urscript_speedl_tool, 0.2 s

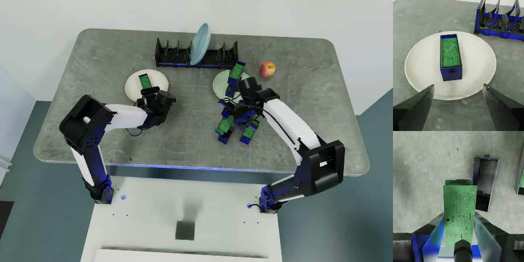R 134 787 456, -35 91 21, 80 41 -44, 35. L -165 845 602, -24 52 82, 96 1 27, 63. Camera 920, 2 89 46, 100 -2 0

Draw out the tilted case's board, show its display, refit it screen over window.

speedl(in_tool([0.005, 0.013, 0.048, -0.34, -0.26, 0.12]), a=5) # right
rq_move(255) # right
speedl(in_tool([0.000, -0.010, 0.024, 0.12, 0.01, -0.05]), a=5) # left
rq_move(68) # left
